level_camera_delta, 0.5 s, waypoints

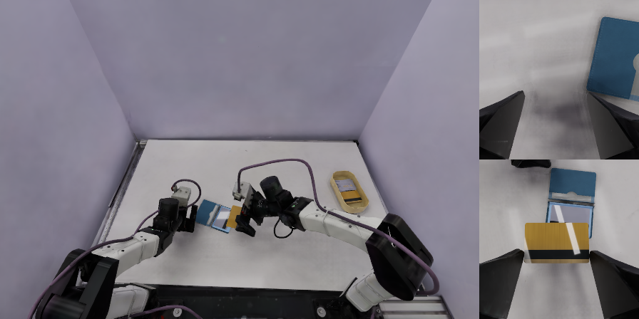R -1 740 391, -80 55 23, 27 -2 96, 85. L -238 821 429, 3 63 77, 98 13 -15, 85. Camera 857, -1 75 66, 100 1 0

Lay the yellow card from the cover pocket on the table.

R588520471495494496497 L517465520514500493501
